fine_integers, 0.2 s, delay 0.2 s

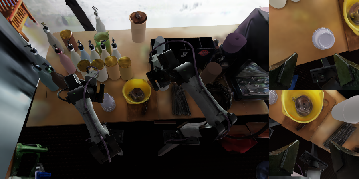R 227 -73 278, 43 33 -84, 59 -81 -2, 72. L 189 278 207, 62 -16 -77, -23 -97 2, 87. Camera -194 37 986, 48 2 -88, 2 -100 -2
22700,-7262,27790,-27063,-8715,-7946,7158,18929,27790,20749,28478,-3158,10198,8700

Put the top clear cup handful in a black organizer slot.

22183,-911,27047,-25083,-10586,-9022,7098,17647,26764,16926,26542,-5253,12276,8700
